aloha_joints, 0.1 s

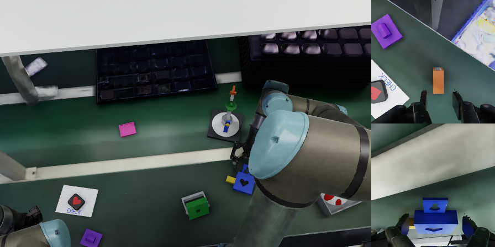R joints 69 -64 112 -89 -87 -176, 338 -233 19, -69 32 -65, -42 -91 1, 78. L joints 101 -113 147 -125 -91 -21, 226 441 85, 0 0 -100, -56 83 0, 40. Camera 72 2 1024, 43 -5 -90, -11 -99 0
[1.768, -1.978, 2.571, -2.182, -1.582, -0.374, 0.46, 1.198, -1.110, 1.961, -1.559, -1.523, -3.076, 0.89]

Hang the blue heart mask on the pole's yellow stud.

[1.768, -1.978, 2.571, -2.182, -1.582, -0.374, 0.45, 1.198, -1.110, 1.969, -1.567, -1.522, -3.076, 0.89]
